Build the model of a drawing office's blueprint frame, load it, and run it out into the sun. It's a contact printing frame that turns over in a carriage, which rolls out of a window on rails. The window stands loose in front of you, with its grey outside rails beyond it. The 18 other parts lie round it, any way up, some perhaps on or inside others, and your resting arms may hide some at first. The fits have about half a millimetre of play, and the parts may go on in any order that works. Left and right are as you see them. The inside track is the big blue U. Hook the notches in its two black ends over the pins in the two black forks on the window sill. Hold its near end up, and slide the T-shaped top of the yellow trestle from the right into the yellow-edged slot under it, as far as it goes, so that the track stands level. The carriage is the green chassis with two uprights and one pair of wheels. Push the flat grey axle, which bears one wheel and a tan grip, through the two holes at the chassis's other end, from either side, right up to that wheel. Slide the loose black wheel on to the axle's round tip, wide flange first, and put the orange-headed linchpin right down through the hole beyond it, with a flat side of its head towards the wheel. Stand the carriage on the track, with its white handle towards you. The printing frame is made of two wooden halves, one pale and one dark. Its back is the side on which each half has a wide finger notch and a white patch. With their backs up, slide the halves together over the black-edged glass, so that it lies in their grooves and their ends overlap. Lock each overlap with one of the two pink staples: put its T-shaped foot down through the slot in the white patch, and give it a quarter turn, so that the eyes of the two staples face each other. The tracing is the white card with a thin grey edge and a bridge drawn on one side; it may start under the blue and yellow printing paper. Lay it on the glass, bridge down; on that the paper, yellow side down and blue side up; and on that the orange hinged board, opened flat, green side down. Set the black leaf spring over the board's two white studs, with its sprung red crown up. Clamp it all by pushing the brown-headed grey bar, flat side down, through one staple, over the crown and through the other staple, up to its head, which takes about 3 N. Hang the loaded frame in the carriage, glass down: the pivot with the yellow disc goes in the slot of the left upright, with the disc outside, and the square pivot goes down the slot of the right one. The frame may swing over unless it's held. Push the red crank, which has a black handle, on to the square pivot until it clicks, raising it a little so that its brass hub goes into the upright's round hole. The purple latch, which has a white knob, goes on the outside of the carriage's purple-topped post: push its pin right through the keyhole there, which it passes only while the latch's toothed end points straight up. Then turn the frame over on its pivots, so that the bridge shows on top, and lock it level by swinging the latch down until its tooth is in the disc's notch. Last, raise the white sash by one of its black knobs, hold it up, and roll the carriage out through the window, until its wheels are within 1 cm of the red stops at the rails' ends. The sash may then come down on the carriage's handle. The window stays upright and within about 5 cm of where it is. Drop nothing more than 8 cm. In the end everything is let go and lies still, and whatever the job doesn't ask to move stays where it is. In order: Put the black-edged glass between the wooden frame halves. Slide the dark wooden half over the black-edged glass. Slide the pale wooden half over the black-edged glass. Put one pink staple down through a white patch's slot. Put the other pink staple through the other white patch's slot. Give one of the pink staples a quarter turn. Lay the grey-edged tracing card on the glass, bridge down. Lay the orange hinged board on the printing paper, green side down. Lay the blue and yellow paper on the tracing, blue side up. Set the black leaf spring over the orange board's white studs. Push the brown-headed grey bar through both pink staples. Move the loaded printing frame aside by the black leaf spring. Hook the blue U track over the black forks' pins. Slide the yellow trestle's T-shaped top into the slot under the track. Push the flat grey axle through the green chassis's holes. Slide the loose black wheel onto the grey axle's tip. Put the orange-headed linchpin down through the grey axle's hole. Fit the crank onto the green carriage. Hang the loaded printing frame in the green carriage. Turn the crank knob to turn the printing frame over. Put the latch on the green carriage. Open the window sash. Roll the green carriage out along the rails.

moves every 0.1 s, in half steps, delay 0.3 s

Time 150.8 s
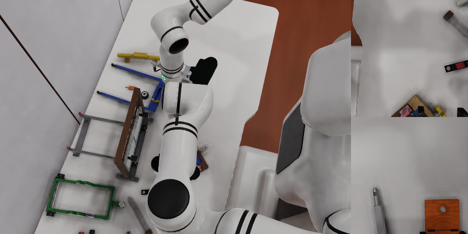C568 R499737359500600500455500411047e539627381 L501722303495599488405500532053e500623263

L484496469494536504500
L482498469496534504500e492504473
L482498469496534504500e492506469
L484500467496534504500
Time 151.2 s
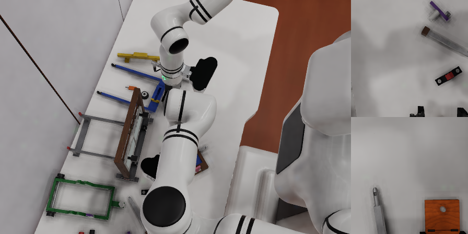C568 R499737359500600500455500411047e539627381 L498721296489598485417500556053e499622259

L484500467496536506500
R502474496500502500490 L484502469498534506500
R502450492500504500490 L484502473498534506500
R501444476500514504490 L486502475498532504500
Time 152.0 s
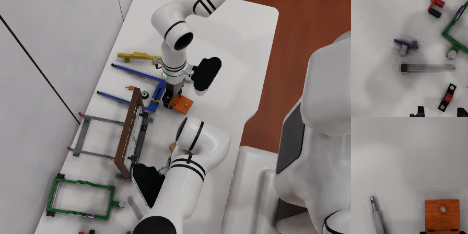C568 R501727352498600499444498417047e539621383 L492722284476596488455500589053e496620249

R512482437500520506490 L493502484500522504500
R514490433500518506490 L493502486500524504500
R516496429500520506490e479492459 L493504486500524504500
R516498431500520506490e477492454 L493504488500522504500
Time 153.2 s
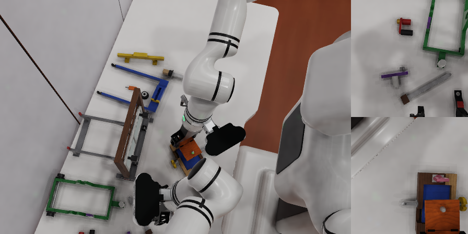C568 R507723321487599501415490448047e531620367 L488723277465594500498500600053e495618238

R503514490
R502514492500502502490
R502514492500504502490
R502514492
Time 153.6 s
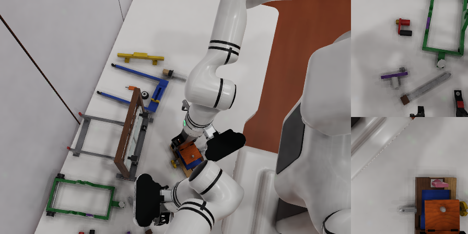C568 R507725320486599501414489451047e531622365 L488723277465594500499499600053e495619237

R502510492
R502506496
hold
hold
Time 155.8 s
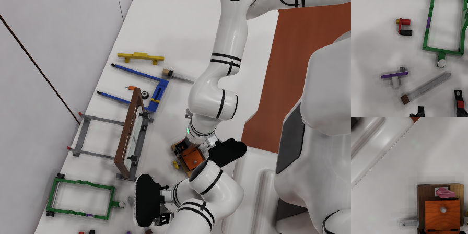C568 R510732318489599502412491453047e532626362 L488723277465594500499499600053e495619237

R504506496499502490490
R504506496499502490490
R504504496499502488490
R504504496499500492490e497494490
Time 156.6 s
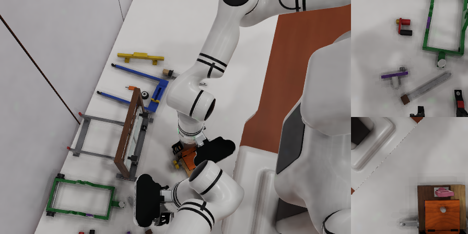C568 R510733318500600501412500453047e532627359 L488723277465594500499499600053e495619237

R504502496
R504502496
R504502496
R504502496
R504502496
R504502496
R504502496
R504502496
R502502498500500500514 L500500500500500500469
R500500500500500500506 L500500500500500500469
R502476500500498500500 L500500500500500500480
R502450500498494498500
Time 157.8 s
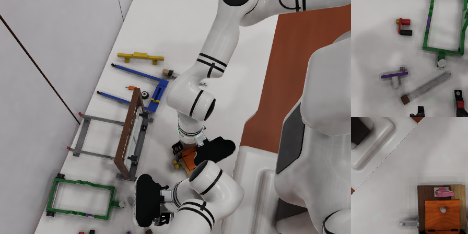C568 R510734318500600501411500453048e532626360 L488723277465594500499499600042e495619237

R501454510494480496500
R505472520494470496500
R512484525492470496500
R515486523490468495500
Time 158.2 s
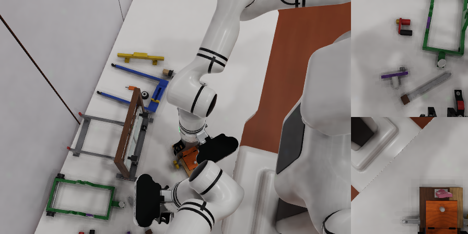C568 R510727318502600498416500446053e531623363 L488723277465594500499499600022e495619237

R512488527490468497500 L506504524
R514488525490468499500 L515510549
R516490527490468501500e513480545 L524512568
R516492529492468503500e515480545 L526512566
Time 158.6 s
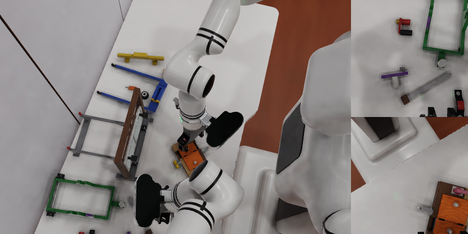C568 R514724323506600493432499426053e533620371 L488724278465594499498500600022e495620240

R514492531494468508500 L516506539
R516494531493466510500 L507502514
R516496535493466512500
R516498535495468512500
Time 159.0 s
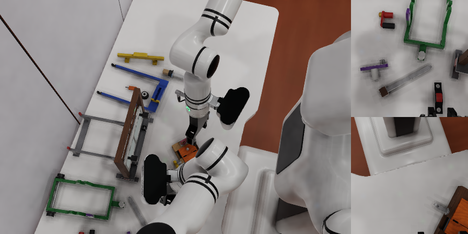C568 R518723327505599488454492412053e536618380 L492726289465594501499499600022e496623248

R516498535497470514500
R516498533499468516500
R516500533501468518500
R514500531501468518500
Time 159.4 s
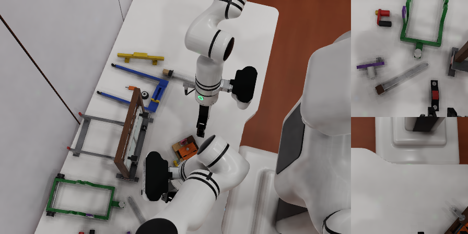C568 R521722333500599485479485403053e541616389 L492726289465594500499499600022e496623249

R514502529503468518500e522482527
R512502529503470518500e521486523
R510502525505470520500
R508504525505472518500
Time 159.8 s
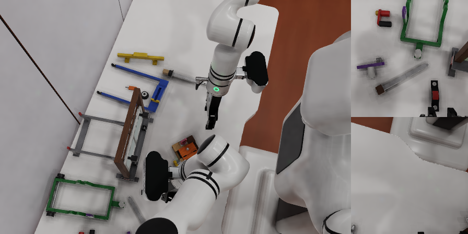C568 R525723340491598485504485401053e546614395 L492726289465594500499499600022e497623249

R507502514503482510500
R505502514503484510500
R507502512505480512500
R509504517505480512500
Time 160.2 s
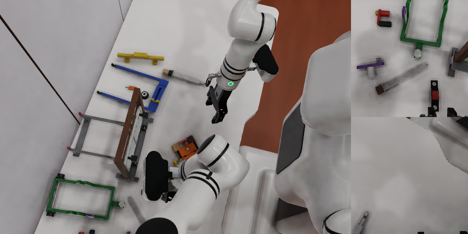C568 R527723343483597485524489404053e550614399 L492726289465594500499499600022e497623249

R503502510504490506500
R503502510504490506500
R503502510505482510500
R509506515507478512500
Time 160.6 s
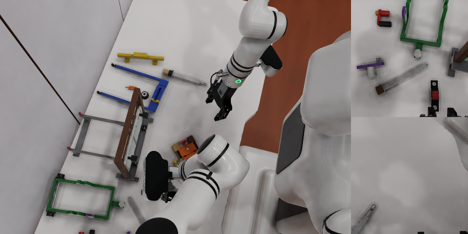C568 R528724346478596485536494407053e554615402 L492726289465594500499499600022e497623249

R503502510504488506500
R502500504
hold
hold
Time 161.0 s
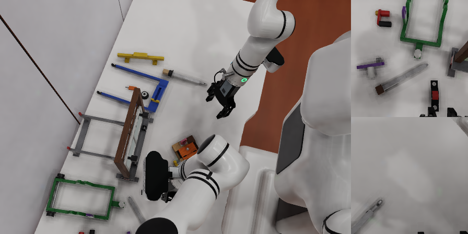C568 R530725347473595485547500412053e556616403 L492726289465594500499499600022e497623249

hold
L484516499
L470526498
L470528496
L484518499
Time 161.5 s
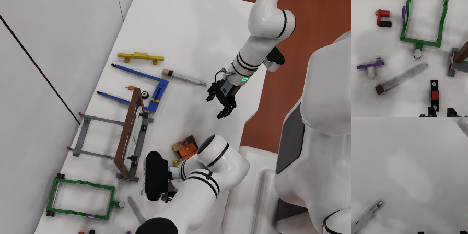C568 R529725347473595485547500412053e556616403 L491727290465594500499499600022e497624249

L490518497
L490520497
L490518497
L494514500
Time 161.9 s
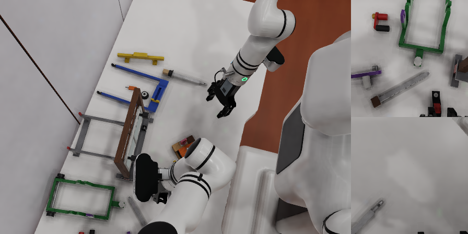C568 R529725347473595485547500412053e556616403 L486731289465594500499499600022e497625248

L496514500
L496514498
L498514498
L496516498
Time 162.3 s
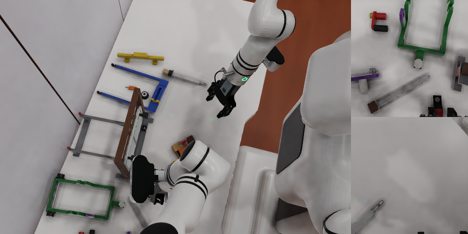C568 R529725347473595485547500412053e556616403 L484734289465594500498499600022e497627248

L498512500
L500506498
hold
hold
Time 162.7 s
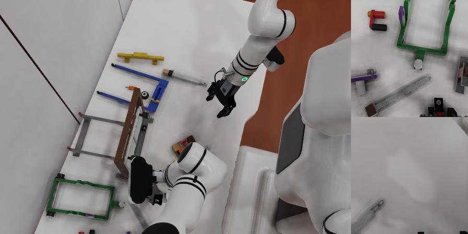C568 R529725347473595485547500412053e556616403 L483736289465594500498499600022e498628248

hold
L500502498498500498478
L500502500498500498478
L500500502500500500488
L504500504502500500488
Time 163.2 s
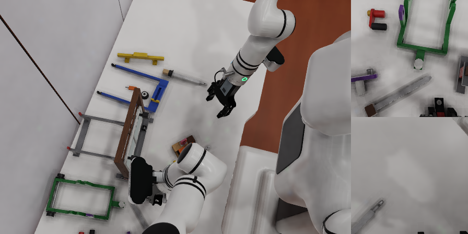C568 R529725347473595485547500412053e556616403 L483737289466594500499500600013e498628248

L502500502502500500488
hold
hold
hold
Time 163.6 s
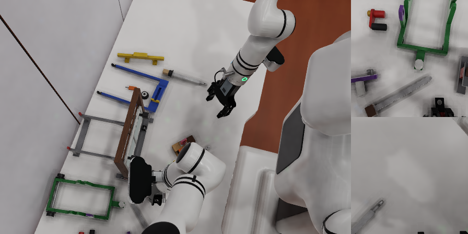C568 R529725347473595485547500412053e556616403 L483737289466594500498500600013e498628248

hold
L506478502500504500490
L508454506500508500490
L513458519500520502490
L520476525500530502490
L530486530500534500490
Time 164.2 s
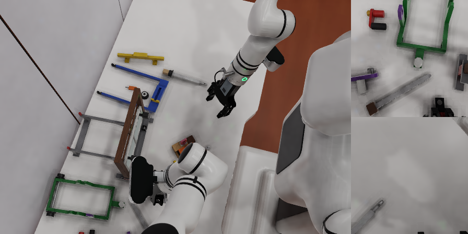C568 R529725347473595485547500412053e556616403 L485733290466594501502499600013e497626248

L528486532500536500490
L528486532500536500490
L530486530500536502490
L530486530500536502490
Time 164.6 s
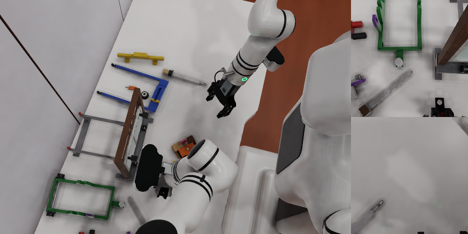C568 R529725347473595485547500412053e556616403 L491729295467594509525500597013e496622249

L530488532500536500490
L530488534502534500490
L530486532502534500490
L532486530500536500490
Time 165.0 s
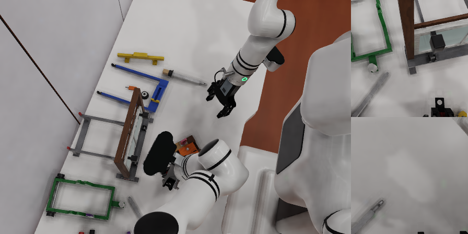C568 R529725347473595485547500412053e556616403 L497726301470594517550500587013e496619251

L530486530500536502490
L532488530500534500490
L532488532500534500490
L530490528500532500490
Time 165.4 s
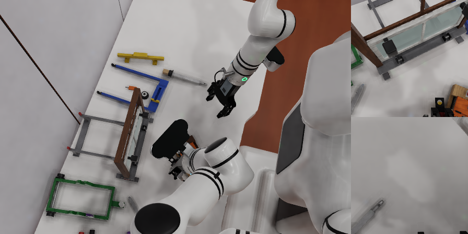C568 R529725347473595485547500412053e556616403 L504724307475594524570500571013e496616254

L527492524500528500490e501492508
L521494517500522500490e502496504
L513504513502512498490
L506512506
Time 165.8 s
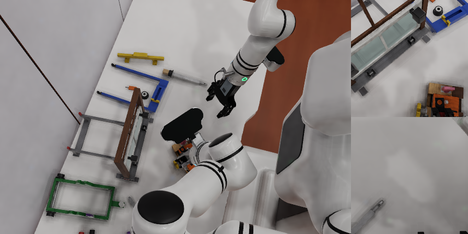C568 R529725347473595485547500412053e556616403 L510722313481594529585501553013e496613257

L502516500
L504516502
L502516502500502500490
L502514502
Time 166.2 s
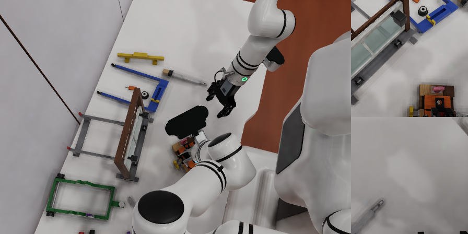C568 R529725347473595485547500412053e556616403 L511723314484594531588499548013e496614257

L502510502
L502506502
hold
hold
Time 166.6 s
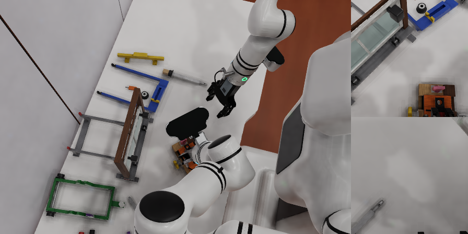C568 R529725347473595485547500412053e556616403 L512726315484594531588499548013e497616257

hold
L500508500
L500516500498500500490
L502518500
L502510500
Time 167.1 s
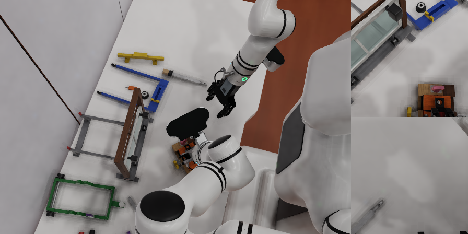C568 R529725347473595485547500412053e556616403 L512727315484594531588500548013e497617257

L502508498
L500510500
L500514500
L502514500
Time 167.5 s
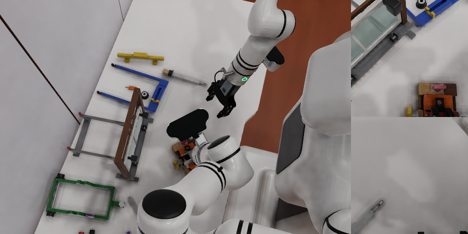C568 R529725347473595485547500412053e556616403 L512729315484594530588500548013e497619258

L500508500
hold
hold
hold
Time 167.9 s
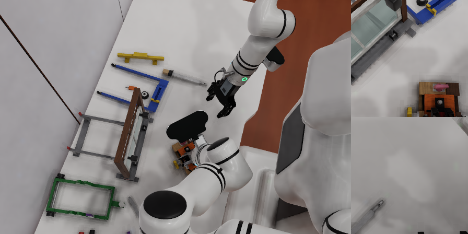C568 R529725347473595485547500412053e556616403 L512732315484594530588500548013e498621258

hold
R492500471500500502461 L500500500498500500514
R484500443500500502461 L500500500498500500507
R482500429498498502473 L500500500500500500505
R484500431498498502492 L502482492
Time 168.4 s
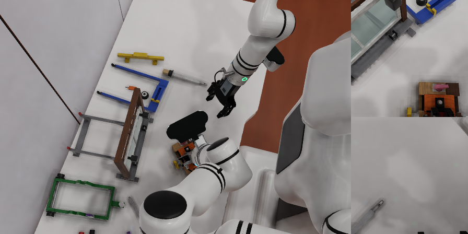C568 R529725346473595486546501411041e555617401 L512732315484594530588500547014e498621258

R484500429 L503464484
R486500431 L497460486
R488500433498498502500 L480470465494498498500
R486500433 L471478444488496495500
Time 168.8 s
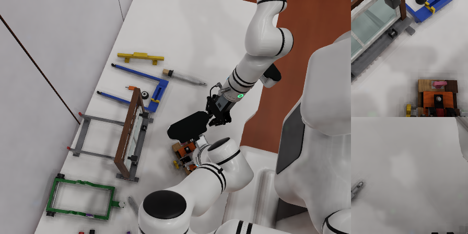C568 R524724333471595485546501411014e548623393 L513729313485594530588499547020e497618257

R484500431e462510437 L462478436486494495500
R493500457e474500460 L466482438488496493500
R501500484 L464486438490496495500
R504502498 L462490436490496495500
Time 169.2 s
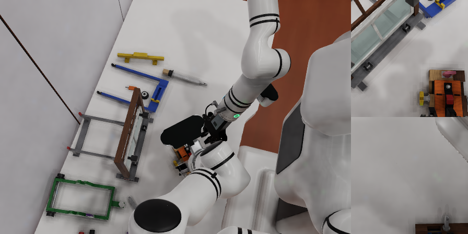C568 R521724320470594485546500411014e542627384 L509724303487597523588500548020e495609252

L475492456494498496500
L473494456496496498500
L471496444492498496500
L464496430490494495500
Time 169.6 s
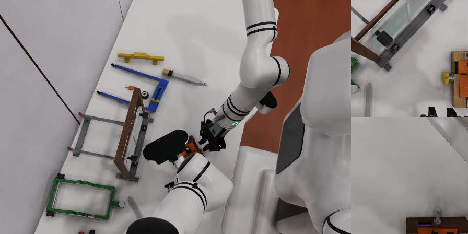C568 R520724318470594484547500412014e539627380 L502722291491598516587500549020e494601246

L472494460496494498500
L475498458494496496500
L473502444490498493500
L466500436490492495500
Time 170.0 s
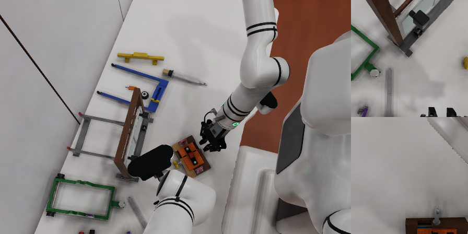C568 R521724318470594484547500412014e539627380 L497722280493599511587501550020e495596241

L479500457494494496500
L480504461494494496500
L482506463492496496500
L486506465492496496500
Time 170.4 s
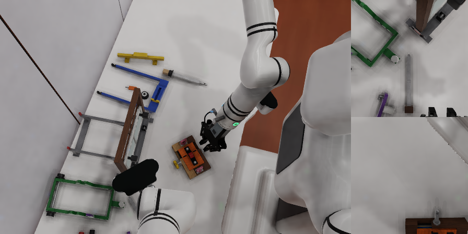C568 R521724318470594484547500412014e539627380 L492722270497600505586500550020e495595237

L492504473496498496500
L491502477496498498500
L491502481
L493502490498498498500
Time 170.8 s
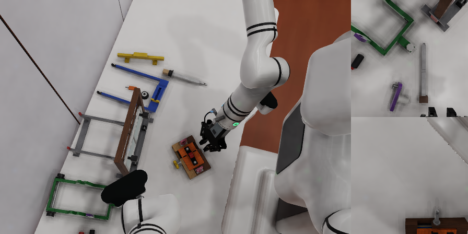C568 R521724318470594484547500412014e539627380 L489723263500600501586500551020e495596233

L495502488
L495502488498498498500
L495502486496498498500
L497500492
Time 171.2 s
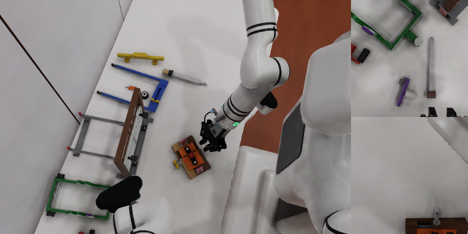C568 R521724318470594484547500412014e539627380 L487724260500600499586500552020e495597232

hold
hold
hold
hold
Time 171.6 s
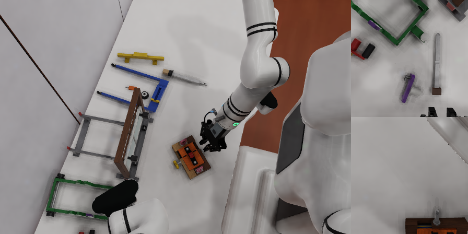C568 R521724318470594484547500412014e540628380 L486724258501600497585500552020e495598231

R506518504 L495520510500500500504
R512534507 L491536515
R516534505 L495538520
R510518499 L499524514
R504514498 L500520508
R500516496 L498522506
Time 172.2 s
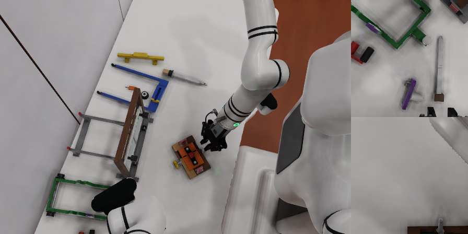C568 R522730320470594485547501412014e541630381 L485729260501600497585501553024e494602233

R500518498498500502500 L500522506
R500512496 L500516506
R500510496 L498514504
R498510494 L498514502
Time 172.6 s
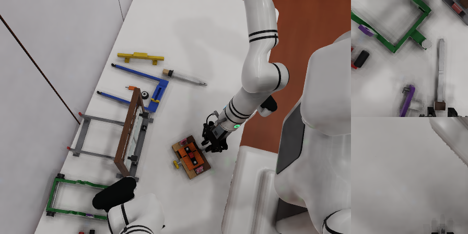C568 R523733319469594484547500412014e542633381 L484733261501600497585500553024e494606235

R498512496 L500514502
R498512496 L500514502
R498508496 L500512502
R500504496e492496494 L500506500
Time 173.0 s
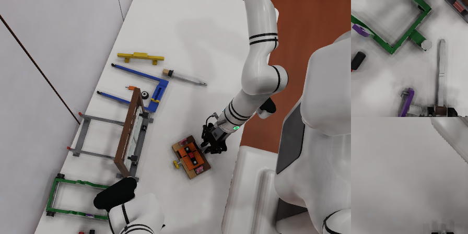C568 R522735319469594484547500412014e543634380 L484736262501600497585500553024e494609235

Re492494494
R498498498
hold
hold
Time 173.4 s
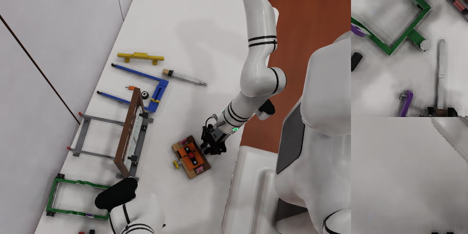C568 R522736319469594484547500412014e543635380 L485737262502600498585500553024e494610236

R498500498500500500486 L498500498500502500476
R498500498500500500486 L500500498500502500476
R500500498500500500494 L500500500500500500484
R500500500500500500495 L500500500500500500484
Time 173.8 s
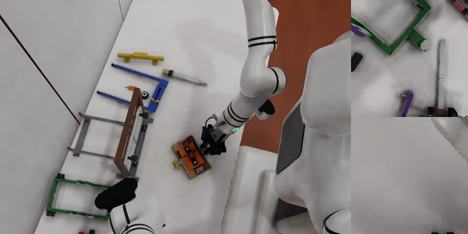C568 R522736319469594484547500412006e543634379 L484737262501600498586500552016e494610236

R500500500500500500495 L500500500500500500484
hold
hold
hold
